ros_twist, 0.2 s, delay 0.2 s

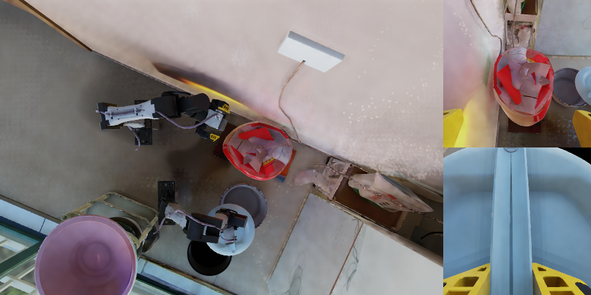R 246 -423 203, -5 -57 -82, -100 6 2, 26. L 343 79 666, 63 -51 -59, -62 -78 1, 93. Camera 313 13 1997, 0 -2 -100, 96 -27 1

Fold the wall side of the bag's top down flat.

right_twist: {linear: {x: -0.070, y: -0.046, z: -0.006}, angular: {x: 0.02, y: 0.04, z: 0.30}}
right_gripper: {position: 0.000}
left_twist: {linear: {x: 0.000, y: 0.000, z: 0.000}, angular: {x: 0.00, y: 0.00, z: 0.00}}
left_gripper: {position: 0.094}
